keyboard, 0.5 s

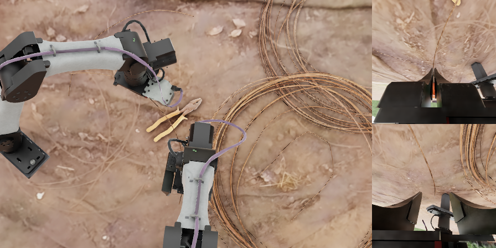R -9 1209 175, -17 98 1, 97 17 -18, 69. L -165 1199 480, -6 100 5, -44 2 -90, 1. Camera 1570, 0 96 29, 100 0 0

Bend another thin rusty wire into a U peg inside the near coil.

R> f1 L> f2 x1
